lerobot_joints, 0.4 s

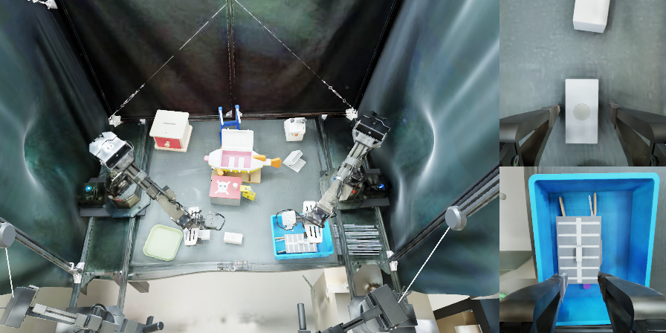R joints 52 -9 28 -9 65 56, -235 -255 138, 2 16 -99, 100 0 2, 29. L joints -35 10 35 18 32 -48, -185 147 18, 0 -30 -95, -100 4 -1, 56. Camera -690 -14 1340, 53 -3 -85, -4 -100 1
{"right_j1.pos": 52.3, "right_j2.pos": -8.7, "right_j3.pos": 27.6, "right_j4.pos": -9.1, "right_j5.pos": 65.4, "right_j6.pos": 56.3, "right_grip.pos": 48, "left_j1.pos": -35.4, "left_j2.pos": 9.7, "left_j3.pos": 34.6, "left_j4.pos": 18.4, "left_j5.pos": 32.5, "left_j6.pos": -47.8, "left_grip.pos": 91}

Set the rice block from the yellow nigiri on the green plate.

{"right_j1.pos": 52.5, "right_j2.pos": -9.1, "right_j3.pos": 26.8, "right_j4.pos": -9.3, "right_j5.pos": 65.4, "right_j6.pos": 56.0, "right_grip.pos": 49, "left_j1.pos": -35.3, "left_j2.pos": 9.7, "left_j3.pos": 34.9, "left_j4.pos": 18.4, "left_j5.pos": 32.3, "left_j6.pos": -47.9, "left_grip.pos": 42}
